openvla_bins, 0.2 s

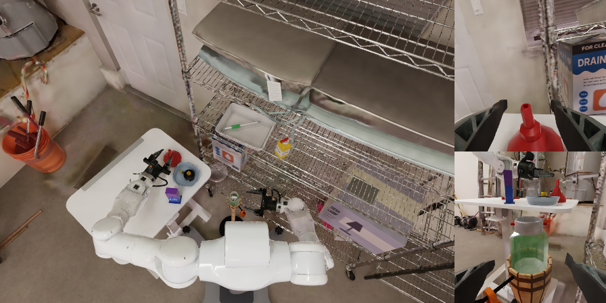R 106 263 1408, -97 -11 21, 20 -86 47, 87. L -313 15 1368, 42 -69 59, 88 47 -8, 57. Camera 1297, -1 -49 -87

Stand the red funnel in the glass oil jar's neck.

128 128 128 128 128 128 255 122 137 136 123 135 121 170
